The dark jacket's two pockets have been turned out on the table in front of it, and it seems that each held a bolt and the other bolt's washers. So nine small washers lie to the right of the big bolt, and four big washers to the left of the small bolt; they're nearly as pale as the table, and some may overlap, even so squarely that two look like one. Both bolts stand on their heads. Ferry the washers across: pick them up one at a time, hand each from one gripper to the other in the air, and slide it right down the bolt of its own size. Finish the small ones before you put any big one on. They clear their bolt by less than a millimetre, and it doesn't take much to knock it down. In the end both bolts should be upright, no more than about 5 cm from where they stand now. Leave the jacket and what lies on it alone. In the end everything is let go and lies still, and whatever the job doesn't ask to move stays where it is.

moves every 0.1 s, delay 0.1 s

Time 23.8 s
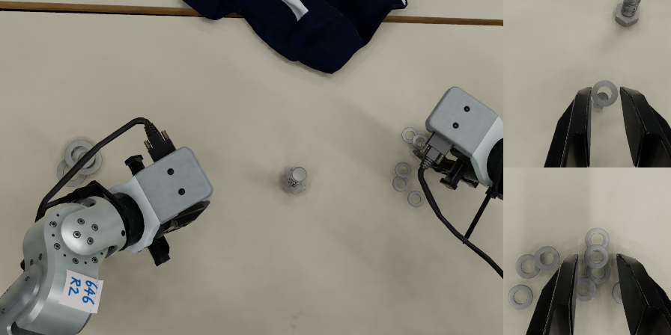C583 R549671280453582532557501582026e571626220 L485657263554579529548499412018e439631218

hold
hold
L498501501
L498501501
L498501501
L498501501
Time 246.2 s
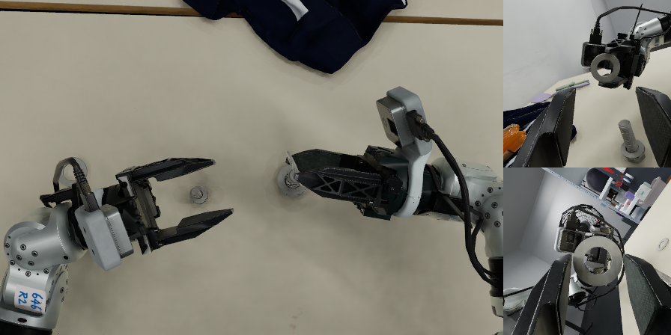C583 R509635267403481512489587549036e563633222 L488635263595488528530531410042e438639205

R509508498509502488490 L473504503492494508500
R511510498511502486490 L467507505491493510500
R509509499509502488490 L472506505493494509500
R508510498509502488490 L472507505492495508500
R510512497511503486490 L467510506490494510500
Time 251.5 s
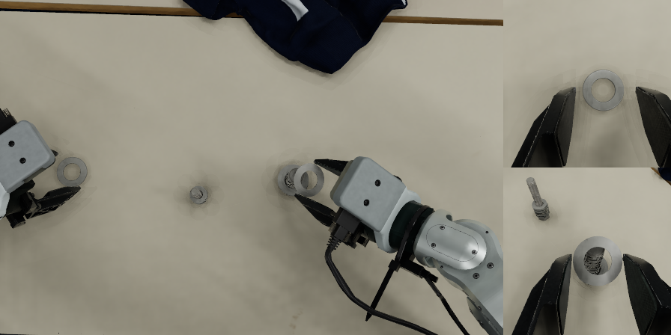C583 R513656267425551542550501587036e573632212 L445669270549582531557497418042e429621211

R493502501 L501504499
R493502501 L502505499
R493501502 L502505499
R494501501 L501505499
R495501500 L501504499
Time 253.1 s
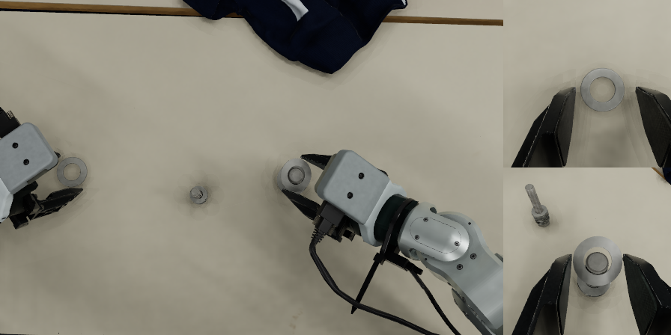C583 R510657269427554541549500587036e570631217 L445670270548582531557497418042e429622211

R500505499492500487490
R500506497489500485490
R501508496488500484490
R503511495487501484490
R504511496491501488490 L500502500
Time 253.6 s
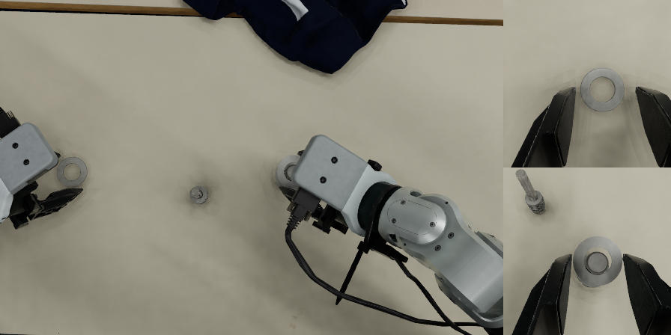C583 R509657269439571535549499587035e566628223 L445670270549582531557497418042e429622211

R504511496494501493490 L500504500
R504512498496501496490 L500506500
R502512499497501496490 L498506500
R501512500497500496490 L498505500
R502512501498500496490 L498504500
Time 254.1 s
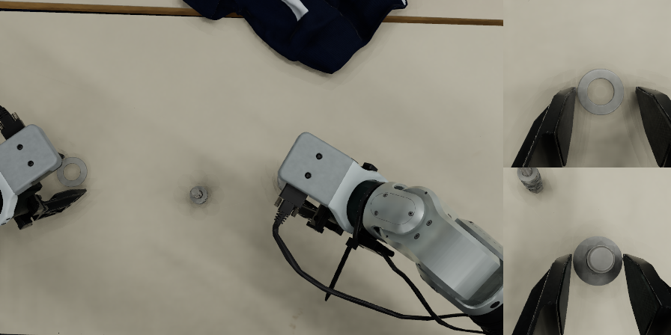C583 R510663268446579530549501587035e564627226 L446672270549581531557497418042e429623211

R502512501 L498503500
R501510501 L498502500
R501507501 L498503499
R501507500 L498503499
R501504500499500500514 L498502499499499501460
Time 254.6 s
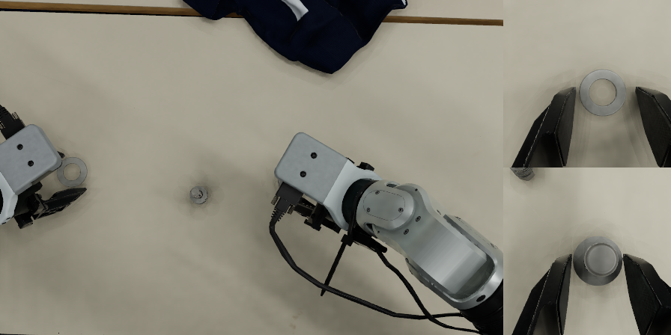C583 R511666268447580529549501587036e563627226 L445672271549581532557498418039e429623211

R501503500499501500508 L499502499499499501460
R501502500500501500506 L499502498499500501465
L499502498499500501466
L499502498499500501466
L499502498
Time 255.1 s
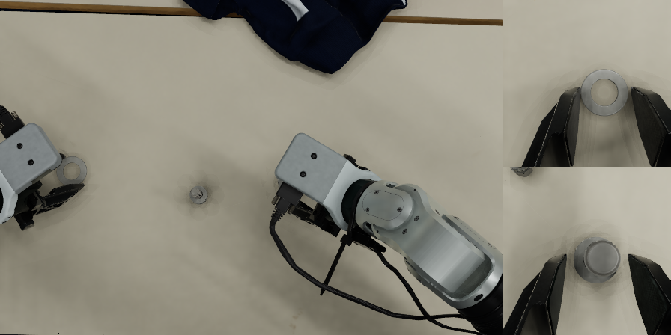C583 R511667268448580529550501587043e563628226 L445672271548581532557498418035e429623211

R503495498 L500496500
R506490496 L502490501
R508487495498500503500 L503479501502501497490
R506487495495500507500 L505468501506503493490
R506486495492501514500 L512461501511505488490
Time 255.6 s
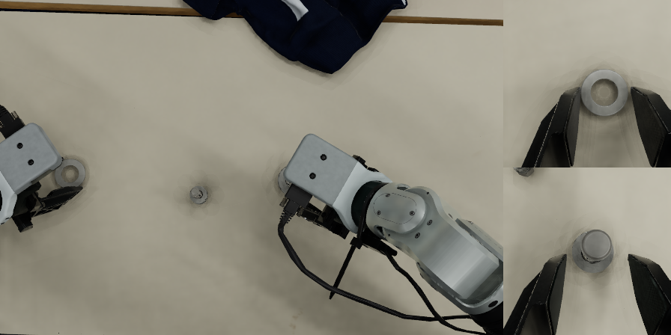C583 R513663267444579527550505587043e566626224 L445667270550581532557498418035e428621209

R505485496490501519500 L519459499514507485490
R506484498489502521509 L525459498515508484490
R504481499489502522509 L528457500517508483490
R504481499489502522506 L531460499516507483490
R504481500489502522500 L531461498516507483490
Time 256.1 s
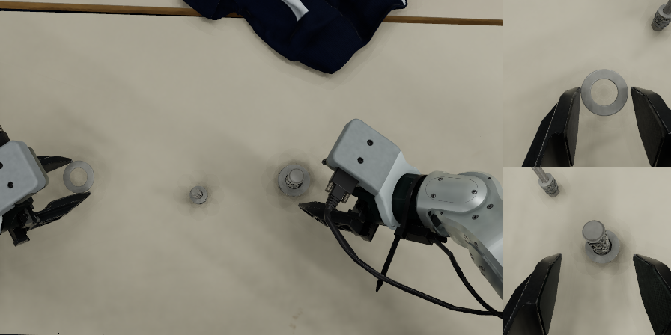C583 R516657265426565517547531583052e570625222 L454656267567564538548501413035e425620204

R504481501489502522500 L533462498517507483490
R504481501489502522500 L533463498517507483490
R503481501488502522500 L533465497517507484490
R502480502488502522500 L535467496516507483490
R501481503488502522500 L535469496516507483490
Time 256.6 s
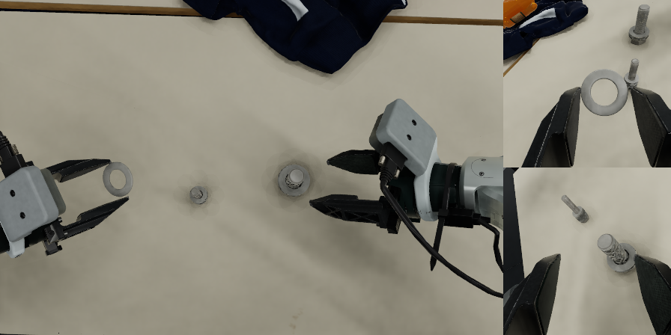C583 R517651265410543509535559573052e570625221 L468645265582540541540509409035e425623200

R498479504489502522500 L536471496516507483490
R497479504489502522500 L536473496516506484490
R496479504489502522500 L536475495515506484490
R496480504489502522500 L536479495515506485490
R495480504489502522500 L537481495515507485490e521527508
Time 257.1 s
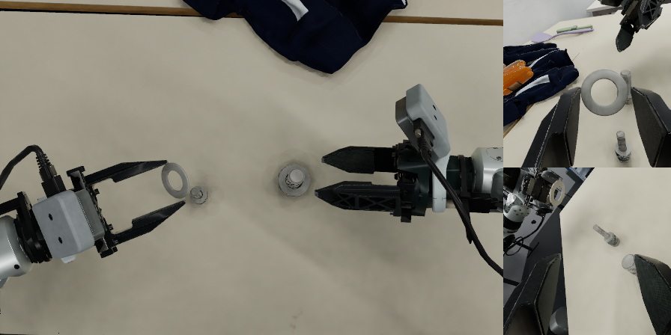C583 R515644266401515506515579560052e567627223 L484637264592511538535519408035e430632201

R494481504489502522500 L537482497515507485490e526527511
R493481504489501522500 L536485500514506486490
R495486503493501515500 L522491501510504492490
R494486503493501515500 L518494500510504492490
R492485502492501517500 L518495501512505489490
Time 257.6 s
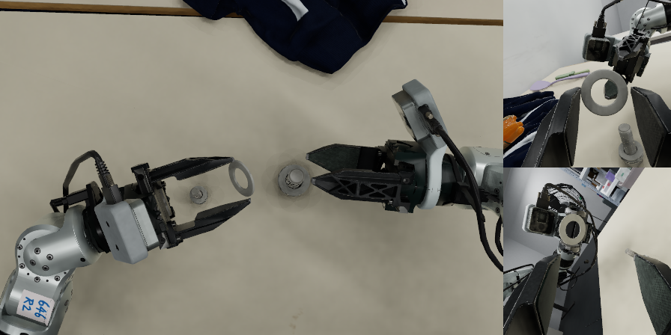C583 R511638267401488508493588546052e563630224 L498633264595486529532530410035e442642207

R488486501489501521500 L520495502514507485490
R489487501488502522500 L513498503514507486490
R493492501492502515500 L506499501510504491490
R494493500494501512500 L503498500507503492490
R494494499495501510500 L501495500507503493490
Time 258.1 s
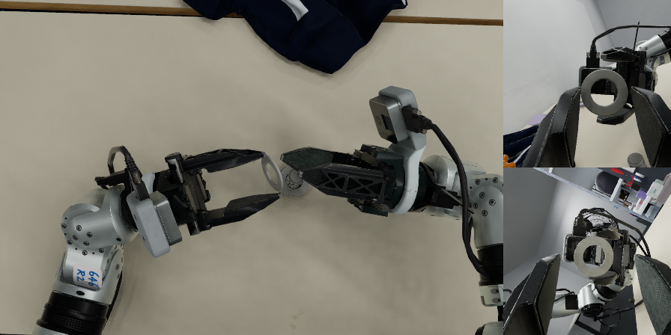C583 R507634267406468513475590535052e559634224 L503634265594471520530538412035e452645212

R493495498495500509500 L502493501506503493490
R494495497497500505500 L500494500504501495490
R494495497 L500494499503500497490
R494495496 L501493499503500497490
R494495496 L501494499502501497490
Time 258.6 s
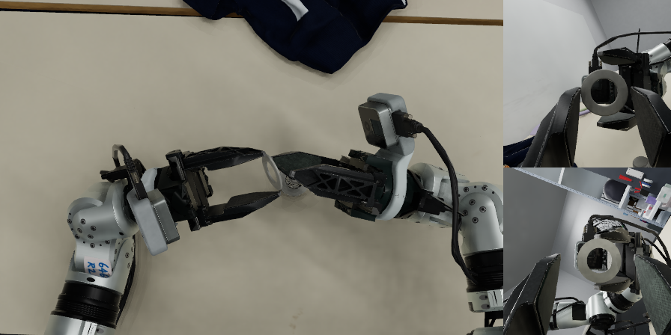C583 R505634267408464515470590531052e558636223 L503634265593466517530540413035e455645214

R494496496 L501494499502501498490
R494496497 L501495499
R496496497 L501496499
R497496498 L501497499
R498497498 L501498499
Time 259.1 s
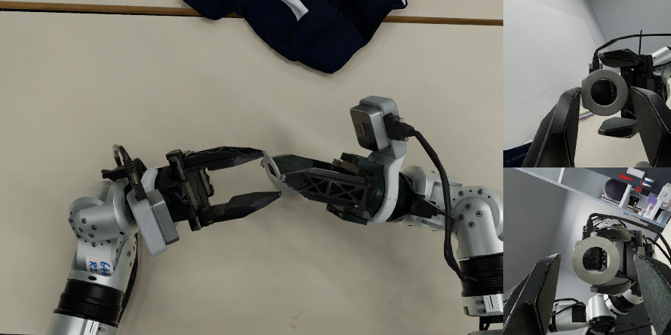C583 R503633266408464515470590531052e557637222 L503632265592464515530541414035e455645215

R499497498
R499497498
R499497498
R499498499
hold
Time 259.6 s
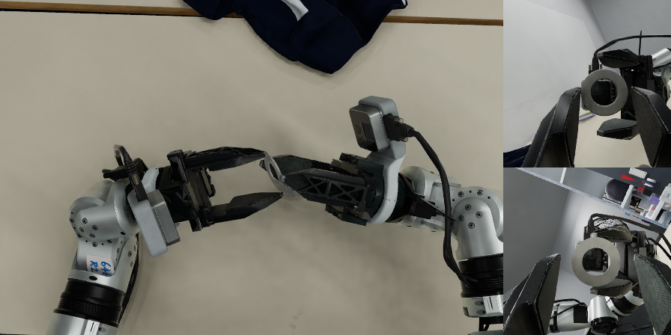C583 R503632266409462515468590531052e557637222 L504632265592464515530541414035e455645215

hold
hold
hold
R499501499500500500460
R500500500500500500460
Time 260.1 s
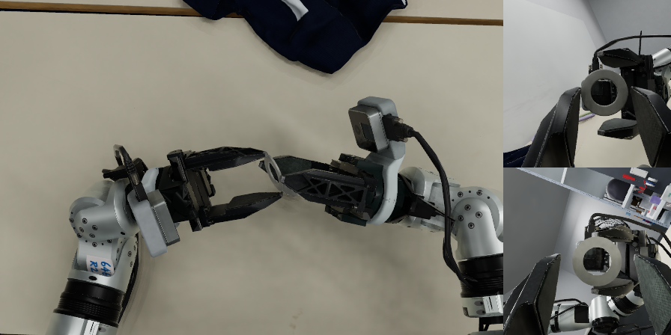C583 R503633266409462515468590531039e557637222 L503632265592464515530541414035e455645215

R500500500500500500461
R500501500500500500466
R500500500500500500466
R500501500500500500466
L499500500500500500514
L498500500500500500508
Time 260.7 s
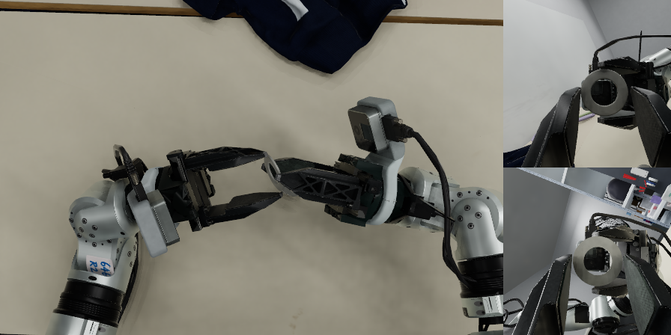C583 R503633265409462515468589531035e558637222 L503632265592464515530541414039e453645214

R503501501503500496490 L494500498498499501506
R506501502506501493490 L489499496496498503500
R512503504510502487490 L482499494493498505500
R514504503513502484490 L480499491492498507500
R516505502515503482490 L476500491491497507500
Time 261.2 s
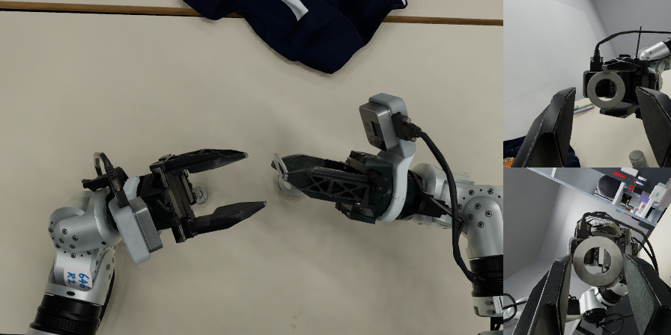C583 R507635267404475513482589542035e561635221 L496633262594473521530536412043e446644208

R514507500515502483490 L475499492490497506500
R515508499516502482490 L473499494490497506500
R515511497515502482490 L473500494490496506500
R514512496515503482490 L473500494491496506500
R513512496515503482490 L472500495491496507500
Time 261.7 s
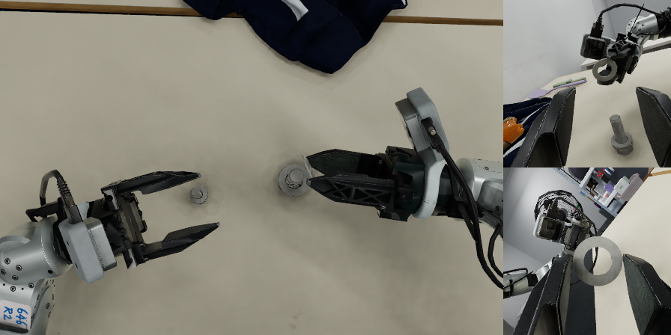C583 R513639266401495513504581559035e567631219 L486635258595487528530527409043e436639201

R512512497515503482490 L471500496491496507500
R512511497516503482490 L471502495490495506500
R511512498516504481490 L470502495491495506500
R510511498517504481490 L470502495491495507500
R508512498517503482490 L470501496492495507500
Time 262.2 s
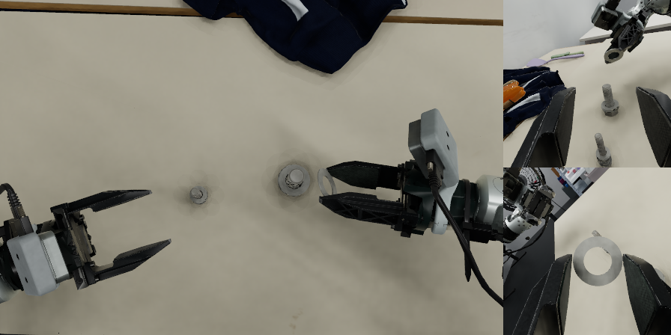C583 R517647263404521518527560576035e573631213 L474637255594504534533515407043e427631193

R508512499517503482490 L470501496492495507500
R506512501516503483490 L472501496492496507500
R504511502514503484490 L474501497493496506500
R503509503512503487490 L478500499495496505500
R502508503511503488490 L480500500495496504500
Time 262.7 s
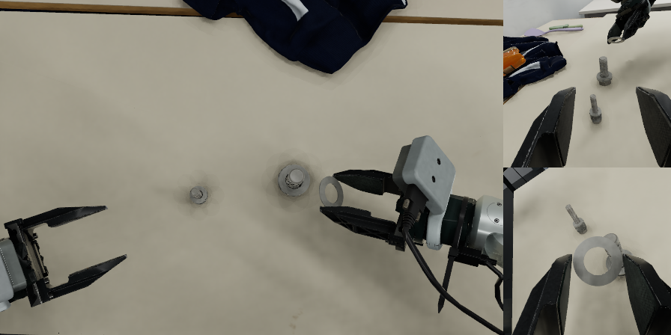C583 R518652263410536526539538584035e575630210 L465639252592516536535508407043e424624189

R502507503510503489490 L482500501495496505500
R502505503509502489490 L484500501495496504500
R503505503508502490490 L486499501496496504500
R502505503509503488490 L486499501495495505500
R502505503512503485490 L486499501494495507500e497488496
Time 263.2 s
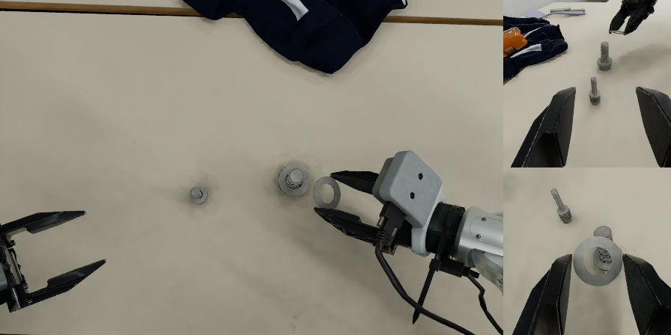C583 R518654263417544533545521587035e576630208 L460640251589525537538502407043e423619188

R502504502510502488490 L489497501495496505500
R503503502509502489490 L491497502496496505500
R503502503508503489490 L492498502496497506500
R503501502506502492490 L493497503498497504500
R504501502503502495490 L494496503
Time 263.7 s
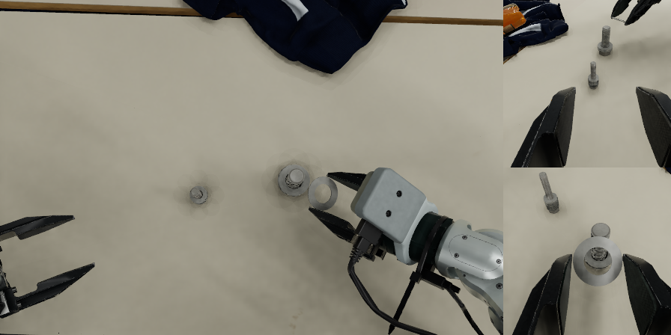C583 R517656263424552540548504588035e576630208 L458640250586534537540498408043e422616187

R504499504503502498490 L495497503
R504499503 L495497503
R504499503 L495497503
R504499502 L496498502
R504499503 L497499501
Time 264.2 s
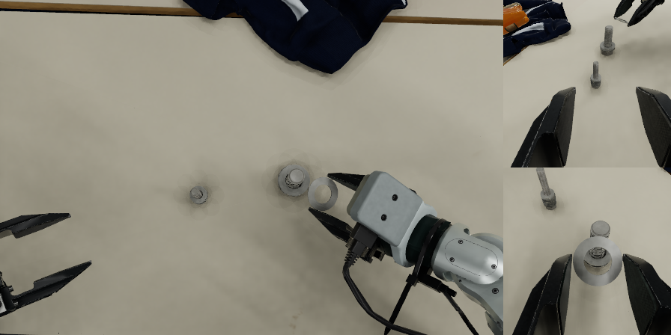C583 R517656263425552541549502587035e576630208 L457639251586534539542498409043e422615187

R503498502
R502498502
hold
hold
hold
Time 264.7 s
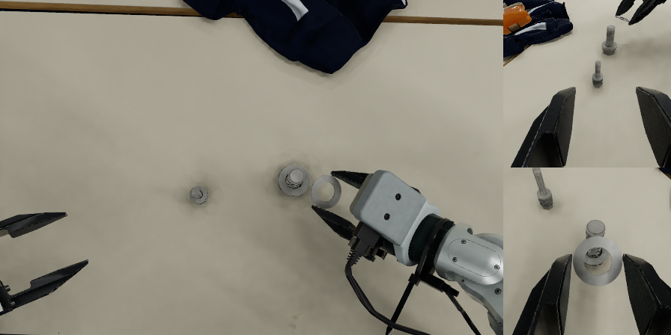C583 R518655264426552543550500587035e576630208 L457639251585534539542499409043e422615187

R498501501
R495502503
R493503504
R492504503
R493504503
R493503503
R493503503
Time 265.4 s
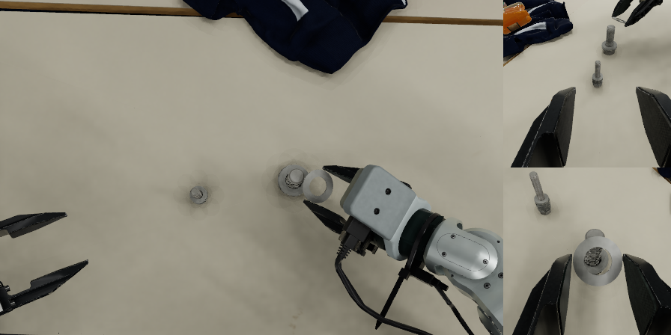C583 R515656265426551543550500587035e574631209 L457639251585534539542499409043e422615187

R492503503
R493503503
R493503503
R493502504
R493502503
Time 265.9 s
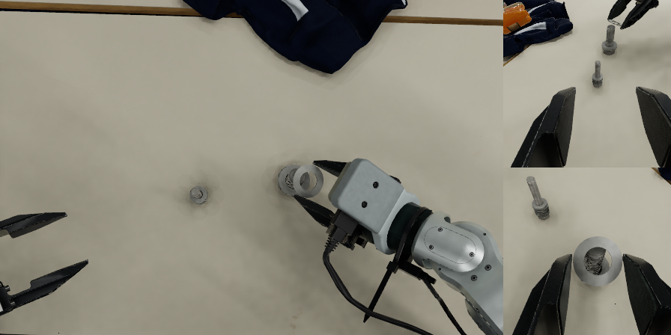C583 R512656267426551543550500587035e572632212 L457639251585534539542499409043e422615187

R494502502
R494502502
R494501502
R494501502
R496501501
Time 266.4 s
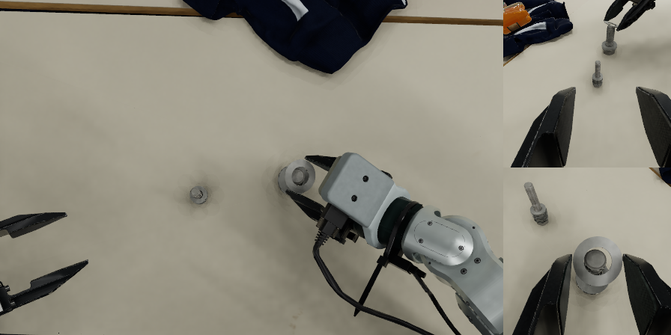C583 R511657268426552543550501586035e571633213 L457639251585534539542499409043e422615187

R497501500
R498501500
R497501500
R497501500
R498501499
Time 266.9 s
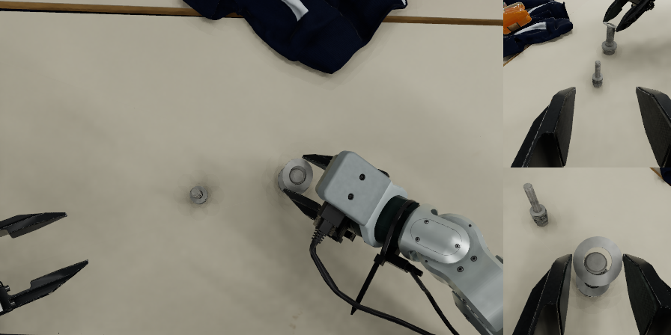C583 R510657268426552542550501587035e571632214 L457639251585534539542499409043e422615187

R499500500
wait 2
R500502500497499496490
R500504500495499492490
R500505499491500488490
R501507498489501485490
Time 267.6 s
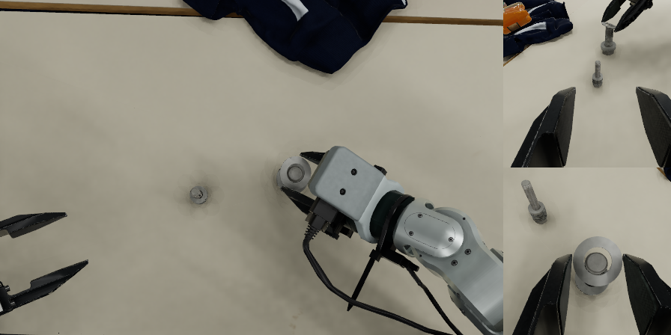C583 R510657269430559540549499587035e569631218 L457639251585534539542499409043e422615187

R502508497488501484490
R504510496488501484490
R504510496491501488490
R504510497494501493490
R504511498496501496490
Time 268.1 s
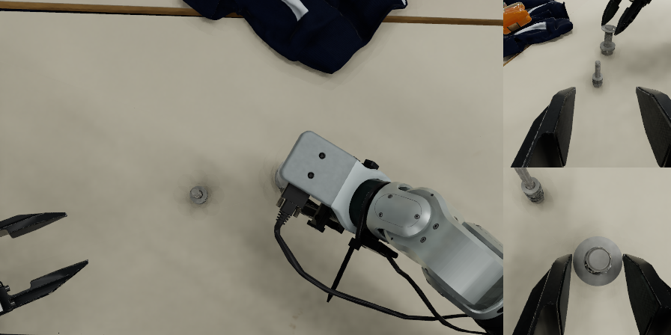C583 R510660268444577532549500587035e564627226 L457639251585534539542499409043e422615187

R503511500496500496490
R502511500497500496490
R502511501498500497490
R501510501
R501508501499500499490
